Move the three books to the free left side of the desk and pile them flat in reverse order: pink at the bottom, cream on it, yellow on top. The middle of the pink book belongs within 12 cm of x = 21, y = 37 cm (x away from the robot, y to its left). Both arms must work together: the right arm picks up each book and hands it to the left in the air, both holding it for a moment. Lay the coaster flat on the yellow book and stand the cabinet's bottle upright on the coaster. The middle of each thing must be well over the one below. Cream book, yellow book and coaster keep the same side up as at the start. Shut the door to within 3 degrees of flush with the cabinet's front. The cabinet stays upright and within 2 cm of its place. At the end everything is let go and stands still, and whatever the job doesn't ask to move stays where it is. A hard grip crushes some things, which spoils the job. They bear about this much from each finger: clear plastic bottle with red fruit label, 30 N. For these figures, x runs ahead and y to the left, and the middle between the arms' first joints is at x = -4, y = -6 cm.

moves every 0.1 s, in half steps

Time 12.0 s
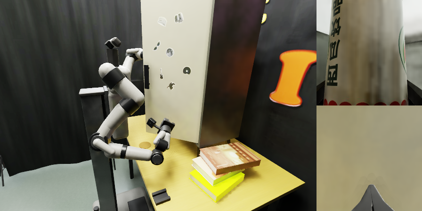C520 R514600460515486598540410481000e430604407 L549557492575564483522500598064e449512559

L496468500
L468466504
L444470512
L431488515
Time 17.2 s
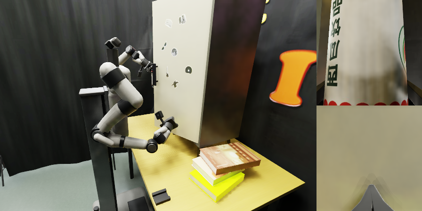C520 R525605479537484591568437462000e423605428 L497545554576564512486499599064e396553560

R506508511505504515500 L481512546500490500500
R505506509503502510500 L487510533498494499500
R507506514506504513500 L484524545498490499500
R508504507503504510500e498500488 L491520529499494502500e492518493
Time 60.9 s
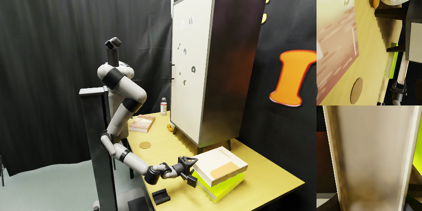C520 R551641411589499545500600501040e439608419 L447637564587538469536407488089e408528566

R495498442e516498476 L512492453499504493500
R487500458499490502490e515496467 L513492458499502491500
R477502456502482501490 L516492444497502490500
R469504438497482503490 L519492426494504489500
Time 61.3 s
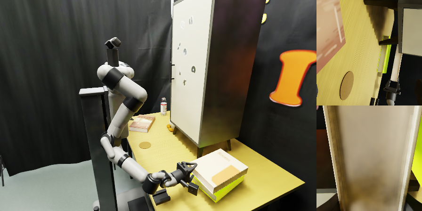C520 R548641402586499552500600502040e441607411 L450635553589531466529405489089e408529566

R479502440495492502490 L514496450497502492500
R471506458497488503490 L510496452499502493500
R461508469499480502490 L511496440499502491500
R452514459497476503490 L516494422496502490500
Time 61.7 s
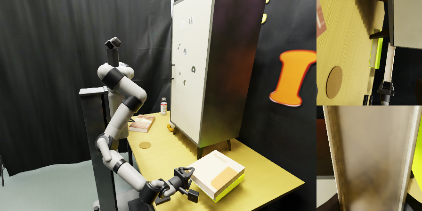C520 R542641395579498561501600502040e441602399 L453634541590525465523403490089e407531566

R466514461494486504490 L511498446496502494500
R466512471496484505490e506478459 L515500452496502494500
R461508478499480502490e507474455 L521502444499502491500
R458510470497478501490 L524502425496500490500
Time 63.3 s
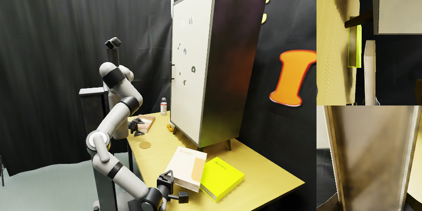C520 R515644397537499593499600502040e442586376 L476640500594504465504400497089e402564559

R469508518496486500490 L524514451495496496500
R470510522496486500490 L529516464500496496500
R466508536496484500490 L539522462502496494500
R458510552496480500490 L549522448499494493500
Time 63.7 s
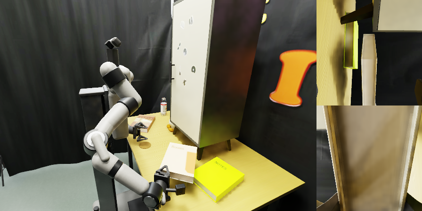C520 R510644404527498596500600502040e440585375 L481643492594501467501400499089e402574554

R469512529496488500490 L532514463497496497500
R470514531495490502490 L512508487
R471514545496490500490 L500506504
R466510562497488501490 L500506506
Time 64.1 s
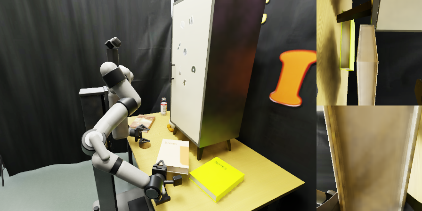C520 R504644416515499599501600501040e437586376 L485644486595499468499400502089e402580550

R471510562497492503490 L500506506
R475514561495494502490 L500506506
R477510562497496501490 L500504504
R481508563499496502490
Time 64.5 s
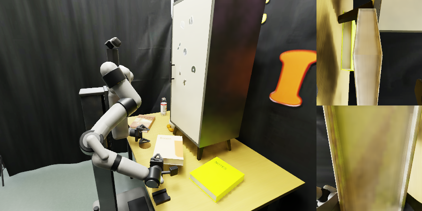C520 R500644430509500600500600500040e433589380 L485644487595499468499400501089e402580550

R483508564
R487508559497500501490
R491506539e483520532
R493506529499500502490e485518531
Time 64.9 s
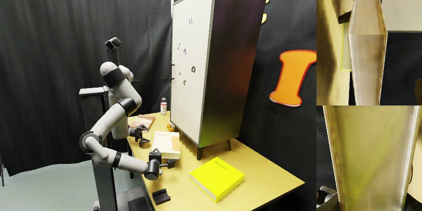C520 R498645441507501600500600499040e430592386 L485645487595499468499400501089e402580550

R493508529
R492504531
R491506527
R493510519499500504490
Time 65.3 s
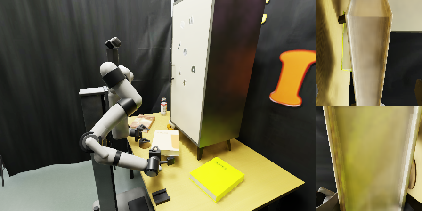C520 R497644447506500600500600500040e429595389 L485645487595499469499400500089e402580550

R492510514
R492508514
R492508514
R492510514
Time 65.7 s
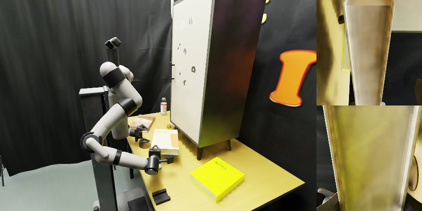C520 R497644450506500600500600500040e429595391 L485645487595499469499400500089e402580550

R492508514499500502490
R493510508
R495508502
R496510500
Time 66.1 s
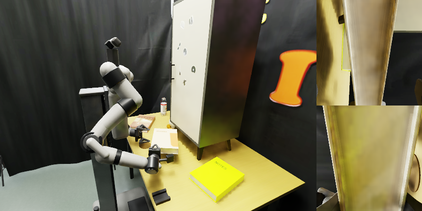C520 R496644451505500600500600500040e429596391 L485645487595499469499400500089e402580550

R496510500
R494510500
R494510500
R494508498
R494506498
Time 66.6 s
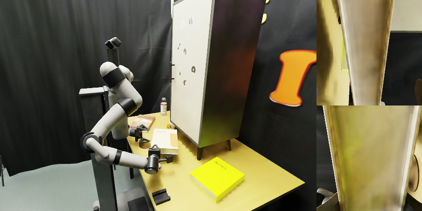C520 R496645451505500600500600500040e429596391 L485645487595499469499400500089e402580550

R496504499
hold
hold
hold
L524500494500498500483
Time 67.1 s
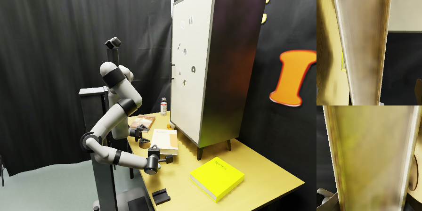C520 R495645451505500600499600500040e428596391 L485645487595500469500400500085e402580549

L546500488500498500483
L541494489499500497491
L537492489
L531498487
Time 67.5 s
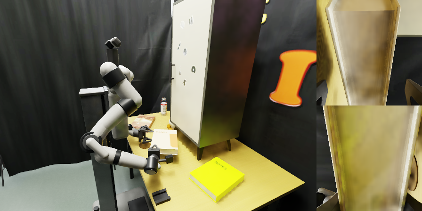C520 R495645451506500600499600500040e428596391 L492645486595500469500400499071e404583548

L534498486
L523494490
L518496492
L516498491
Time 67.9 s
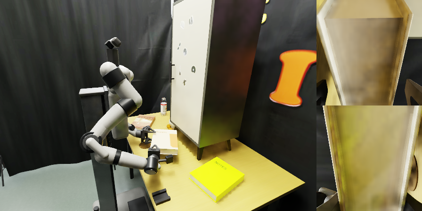C520 R495645451506500600499600500040e428596391 L496645484595500469500400499071e406585546

L519496490
L518496492
L517498494
L518498492
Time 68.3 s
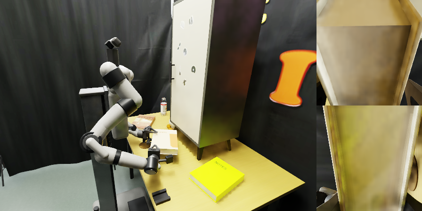C520 R495645451506500600499600500040e428596391 L500645483595500469500400499071e407586545

L516498493e500510489
L509496493499500497460
L502496494498500499460
L497496490497500501460
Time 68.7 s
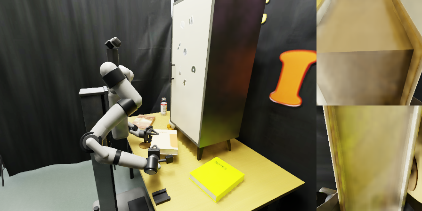C520 R495645451506501600499600500040e428596391 L502645484595500470499400498041e407587545

L499498493497500501460
L497498490497500501460
L497498492497500501460
L497498492
L499498493
L499498493
L499498493
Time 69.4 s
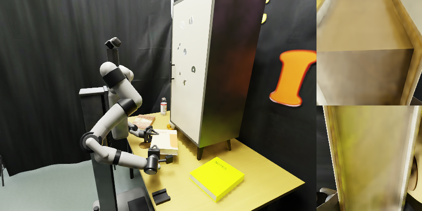C520 R495645451506500600499600500040e428596391 L502645484595500470499400498041e407588544

L498498495
L498500495
L498500495
L498500495
L498498495
L498500495
L498500495
L498500495
L498500495
L498500495
L498500495
R500500500498500499527 L498500495
R502500501500500500527 L498498495
R502500501500500500524 L498498495
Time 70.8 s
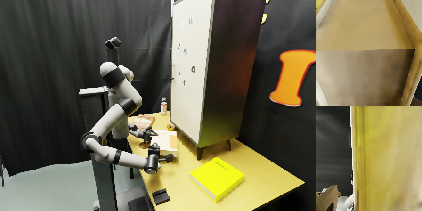C520 R496644452506499600500600502064e428596391 L500647483595502470502400499041e407588544

R499510497496498500505 L504492501
R497512497 L510490508500500494490
R497510497 L510490508
R495510496 L509492506
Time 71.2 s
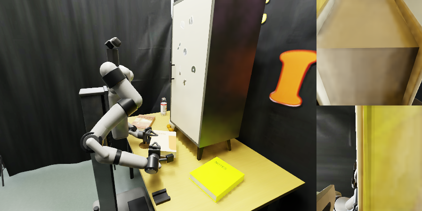C520 R496644452506498600500600502066e429596391 L500647482595502469502400500040e406588544

R494510465 L507494505
R494506435 L507494505
R494506446 L506496507
R502496462491498501524 L485490526503500499490
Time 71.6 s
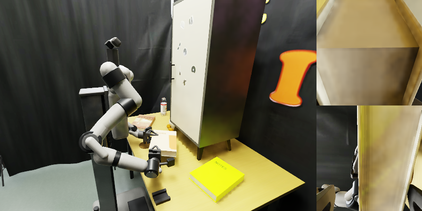C520 R497644443506501600501600499071e430593387 L500646483595501469500400499040e406587545

R515482463487498501524 L461486543502502501490
R524474451483498500514 L447484552
R512486470489498500500 L460494536
R519482475485496500500 L463488533499502504490
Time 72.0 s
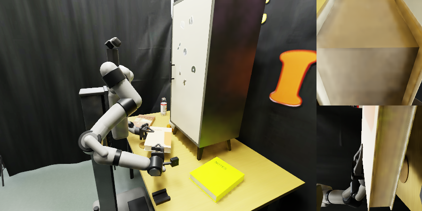C520 R501640436505509599503600491089e431592385 L492644492595502468501400497040e404578552

R530470469478496500500 L457482537
R546458460474496496500 L446480547
R529474477483496500500 L459496533
R524478477485496500500 L460492529499502504490
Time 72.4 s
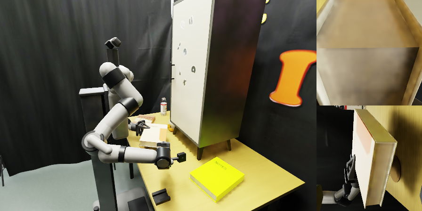C520 R508633430504521598505598479089e436591383 L485641501595503468502400497040e402569557

R531472467478496500500 L455484536
R545460458474496496500 L446484549499502504490
R530472478484496498500 L459498537501502507490
R527476476483496500500 L465496538
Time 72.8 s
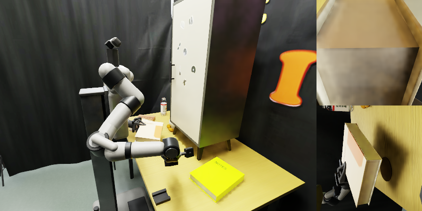C520 R516626425502533594509594467089e443589380 L476640509594505466504400497040e402560562

R531472467478498502500 L467488545e496460516
R541466452470496499500 L458488561499502502490
R525480471481496499500 L466500542
R525482471481496499500 L468502541
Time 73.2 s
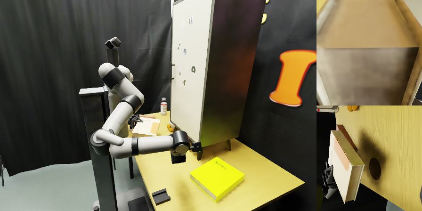C520 R523619418502546589512588454089e450582372 L471638518594505465504400498040e403552564

R533474466478498500500 L469500555499500504490
R546466456471498497500 L465498572
R528478473481496499500 L477502558505500504490
R529490477483500500500 L485502554
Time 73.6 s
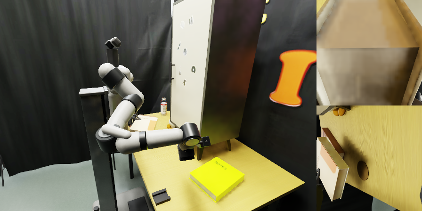C520 R531613412503558582514581443089e457576368 L465637528593506465506400497040e404547566

R541494473479506498500 L484502561499500504490
R554488468474508496500 L481504581
R536488480483502495500e527470487 L486502561
R536504486487506495500e516474487 L490502556501500503490
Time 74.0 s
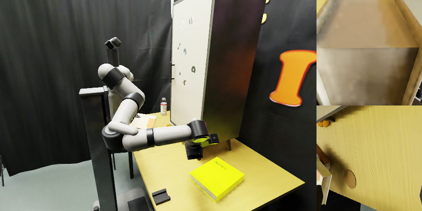C520 R540611408509567574514572433089e463572367 L463638539593508464507400498040e406544567

R539522488484514496500 L490504563
R547526484481518494500 L490506584503498503490
R530516490486510497500 L496504563
R528522494491510496500 L497500557
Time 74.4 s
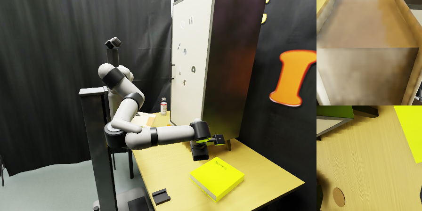C520 R548614407519572566510566425089e465570366 L461639550593509464509400498040e406544567

R538534496490516494500 L490504567499498504490
R544538498486520492500 L489508586
R529524499490512494500e505516509 L492504562
R528524500492510493500e504522510 L493502555499498502490
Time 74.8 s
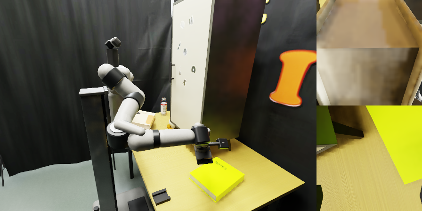C520 R556620407530575559504560420089e467571367 L460640562592511464511401498040e407545568

R540534492490514487500 L492504563
R542546491488518487500 L490506584503498503490
R524530494492512493500 L491504561
R522530483491506490500 L492504553
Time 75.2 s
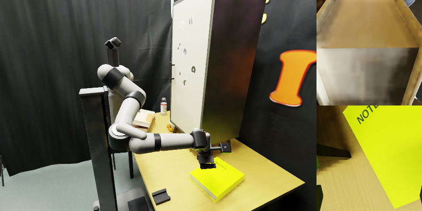C520 R563628405541576551501555417089e467574368 L458641575592513463513401498040e407548567

R530542469486504481500 L491506559
R526556467486504481500 L489506582501498503490
R510542474491504490500 L491502561
R505540467491498490500e490514504 L496508537
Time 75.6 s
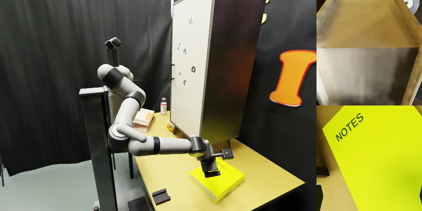C520 R568635400551574544506548413089e466575368 L457643585592514463514401497040e406556566

R510546454488492482500e485514505 L497518525
R508552447489494480500 L496522531
R499554448488492482500 L497520525
R498556445488490482500 L502518516
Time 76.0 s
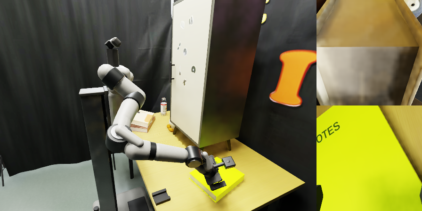C520 R571644391560568542518539410089e464576368 L456648588592514462514401498040e406564564

R498556445487490484500 L506516513
R496532468490494492500 L506506511503496514523e486488503
R497510490e493514508 L506496507504496527523e484444519
Re493516508 L496494509506498539533
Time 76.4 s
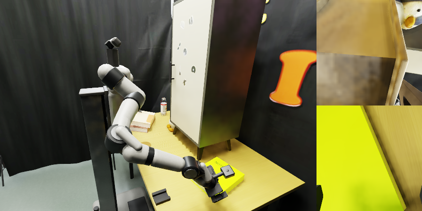C520 R571650385562567540523533409089e464577369 L460648587591520464522402499064e405561564

L488494519511500543516
R494504498 L482500523510500545507
R494504498 L478502528509498542500
R496502499 L459504533508498529500
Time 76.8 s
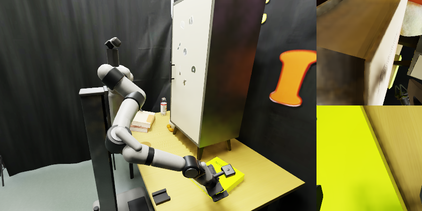C520 R571649385563567540523534409089e464578369 L459648588583544464545411495076e407549568

R496504499 L445502536506498517500
Re494512509 L430502534506498513514
Re493514508 L424500534506500513514
L446472526509502506508
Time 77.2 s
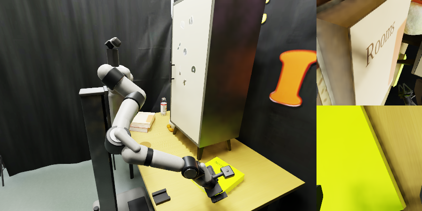C520 R570651384562568540523533409089e463579370 L450645593581547465548412493089e408546569

R503494503 L463456517512502503500
R502496501 L475452514513500501500
L488470519510498502500
L486478518509498504500
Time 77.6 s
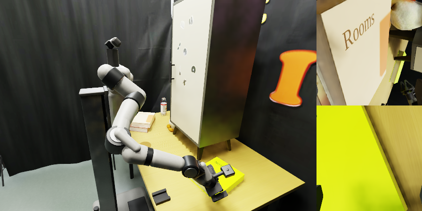C520 R571650385562567540523533409089e463579370 L448637594582546466545412488089e411536569

L484478513507500503500
L481478510507500503500
Re496512509 L485482516507500503500
Re496514509 L486486514507498505500
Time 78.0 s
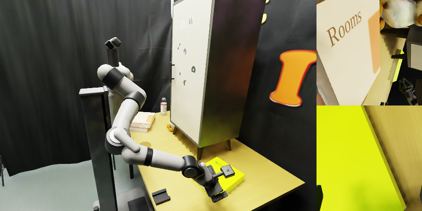C520 R571650384562568540523533409089e463580371 L447633593582545466543411486089e411532569

L485490511507498505500
L484490513507498505500e491488494
L485490516506498502500e490488494
L493490517506498502500
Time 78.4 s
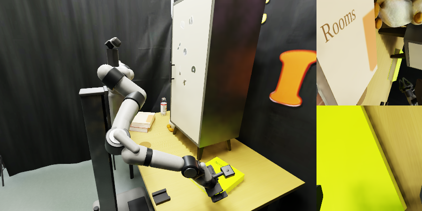C520 R571650385562567540523533409089e462581371 L446629594583545467542411484089e411529568

L493498512505498504500
L487504512504498506500
L484508509504498506500
L483508510503498508500
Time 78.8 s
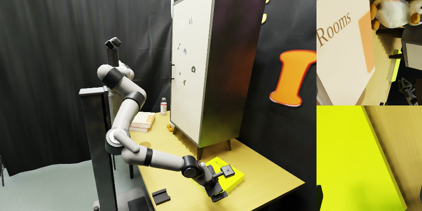C520 R571650385562567540523533409089e462581371 L447629594583544467541410483089e411529568

L484508509503498508500
L483508510503498508500
L485506509504498506500
L490504504
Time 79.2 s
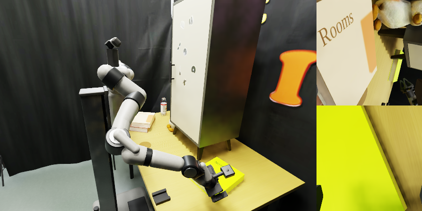C520 R571650385562567540523533409089e462581371 L446629594583545467542411483089e411529568

L492502503
hold
hold
hold
R508516507 L511502472500500500460
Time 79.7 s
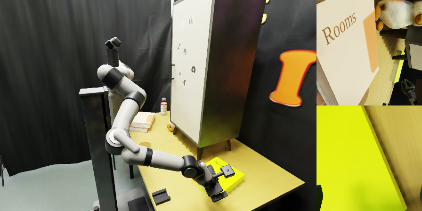C520 R571650385562567540523533409089e463581372 L445630594582547468543412482082e411528568

R514532512 L522502444500502500460
R518538514 L532498427496504499460
R514520503 L525494460500504496460
R514512508 L520494465501502498462
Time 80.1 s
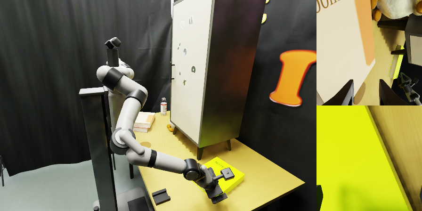C520 R573656388561568541523534409089e467582373 L449630583582546466543411482012e411524567

R511518511 L523498447501504498478
R509526516 L534498427
R506518507 L523498458
R500506504 L518496460501502498500
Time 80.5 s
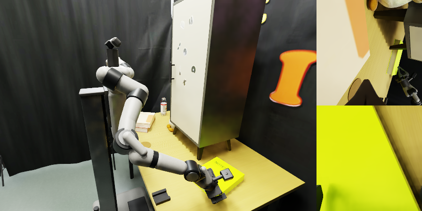C520 R573660391561568542524534409089e469584375 L454631572582546464542411482000e411521566

R495498507 L524498451503504499500
R491500507 L531496428
R490504504 L522498455
R487506510 L519498454499504497500
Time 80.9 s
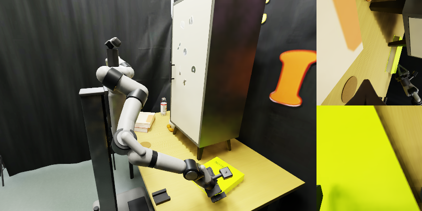C520 R573659392562567540524533409090e467584375 L458631562581545464542411482000e410519566

R483504515500504500500 L524500445503506499500
R481504520 L531498422498508499500
R484506517 L519498452
R482506519502506501500 L520498456
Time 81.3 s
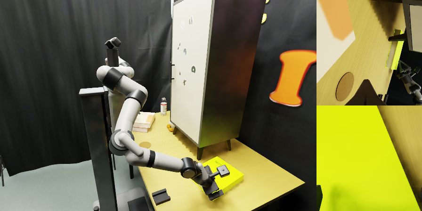C520 R571659394563567538522531408090e464585375 L462631552580546462542411480000e410519565

R478506523502508501500 L524500441501504498500
R473506530502508501500 L533498418497506497500
R479508520 L523498449498506495500
R479508520501504503500 L519498452499506497500
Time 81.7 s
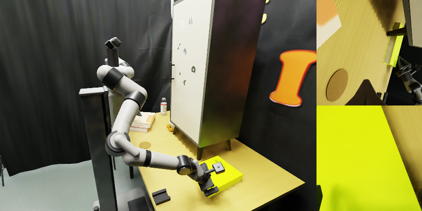C520 R569658398566567535519531407090e460587376 L466631541580546461541411479000e409521565

R477506521501506503500 L525500439
R471506529501508503500 L533498418497506497500
R477508519501506503500 L522498444495504496500
R477510519 L519502452499504497500
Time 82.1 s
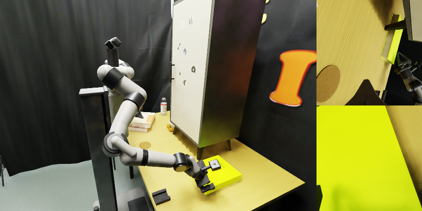C520 R566658401567566532516530406090e457589377 L470631531579545459540411478000e409524566

R474510522501506503500 L525504439
R468510530501508503500e468522520 L533500418497506497500
R474512522503506503500e475520518 L522498444495504496500
R477510521503504503500 L524504451
